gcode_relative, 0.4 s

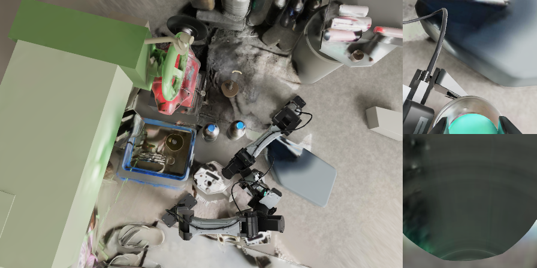R -174 35 147, -97 9 -20, 9 100 0, 76. L -180 36 300, 16 -68 -71, -97 -26 3, 29. Camera 70 182 1502, 10 -9 -99, -66 -75 0

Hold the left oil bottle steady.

T1 G91 G1 X1.0 Y0.0 Z-1.2 A-0.7 B0.4 C0.0 S35.2
T2 G91 G1 X0.3 Y0.6 Z-1.8 A0.0 B0.0 C-15.0 S18.2
